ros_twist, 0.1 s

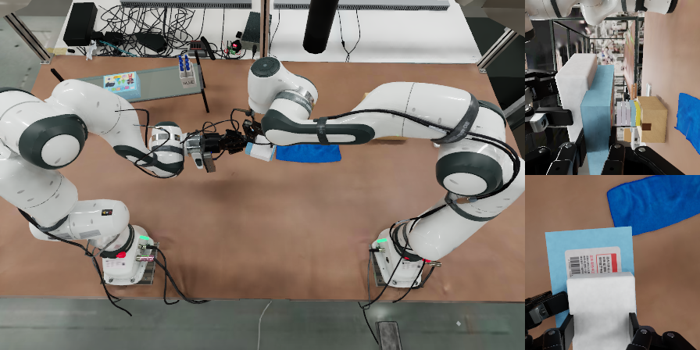R 296 7 302, 0 -1 -100, -31 -95 1, 59. L 325 52 265, 8 -100 1, -1 -1 -100, 26. Camera -204 25 1159, 40 -2 -91, 1 -100 2

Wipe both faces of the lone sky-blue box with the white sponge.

right_twist: {linear: {x: -0.023, y: 0.009, z: 0.000}, angular: {x: 0.00, y: 0.00, z: 0.00}}
right_gripper: {position: 0.020}
left_twist: {linear: {x: 0.000, y: 0.000, z: 0.000}, angular: {x: 0.00, y: 0.00, z: 0.00}}
left_gripper: {position: 0.000}
